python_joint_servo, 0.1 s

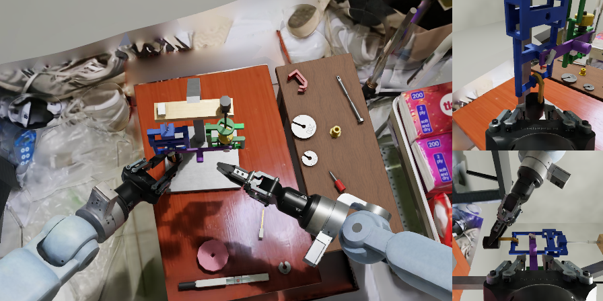R joints -44 37 -37 94 -53 6 36, 418 -27 238, 57 82 0, 0 0 100, 26. L joints 35 -38 36 -96 -46 3 2, 478 66 144, 59 -65 -49, -74 -67 0, 30. Camera 108 6 1352, 30 -4 -95, -13 -99 0
right.servo_j([-0.763, 0.644, -0.641, 1.642, -0.931, 0.113, 0.628])
right.gripper.move(0.026)
left.servo_j([0.619, -0.661, 0.626, -1.682, -0.801, 0.045, 0.026])
left.gripper.move(0.030)

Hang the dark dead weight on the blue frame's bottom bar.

right.gripper.move(0.027)
left.servo_j([0.619, -0.662, 0.626, -1.681, -0.800, 0.045, 0.026])
left.gripper.move(0.044)
